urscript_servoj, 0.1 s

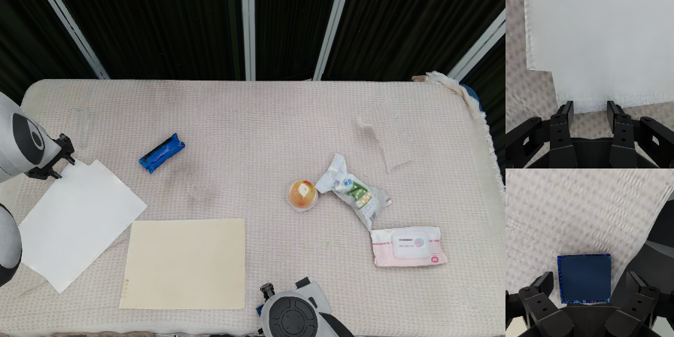R joints 35 4 -2 -175 -13 178 62, 222 -79 22, 0 -1 -100, -87 -50 0, 85. L joints 14 39 12 -108 -12 145 111, 564 527 18, -1 0 -100, -85 52 1, 40. Camera 237 -20 870, 38 2 -92, 6 -100 0
servoj([0.6132, 0.0661, -0.0263, -3.0541, -0.2286, 3.1154, 1.0804]) # right
rq_move(1) # right
servoj([0.2482, 0.6836, 0.2110, -1.8781, -0.2167, 2.5254, 1.9291]) # left
rq_move(134) # left

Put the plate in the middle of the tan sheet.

servoj([0.6166, 0.1214, -0.0134, -3.0256, -0.2308, 3.1470, 1.0741]) # right
rq_move(0) # right
servoj([0.2518, 0.7083, 0.2061, -1.8684, -0.2208, 2.5381, 1.9316]) # left
